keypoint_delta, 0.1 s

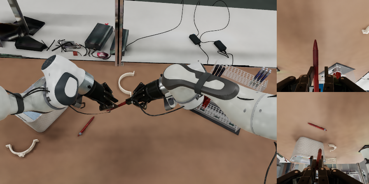R 31 800 502, -76 65 -4, 6 0 -100, 9. L -32 828 507, 64 77 5, -7 -1 100, 25. Camera 1097, 7 82 57, 100 -9 0

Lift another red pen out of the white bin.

R530485503502501491501501508 L481489500501500492500499501
